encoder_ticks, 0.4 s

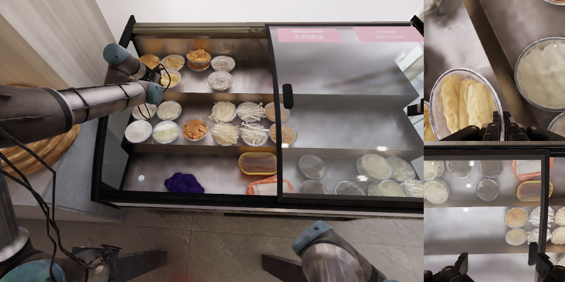R joints 44 -126 111 -94 -70 -42, 373 -467 492, 47 2 -89, 0 100 2, 88. L joints 75 -49 85 -155 -95 -80, 808 291 149, 43 -21 -88, -78 40 -48, 7. Camera 115 -20 798, 49 4 -87, 4 -100 -2
2545,614,3313,975,1254,1566,88,2897,1492,3019,287,964,1142,7

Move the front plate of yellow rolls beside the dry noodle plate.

2545,614,3313,975,1254,1566,88,2897,1509,3014,275,964,1143,22
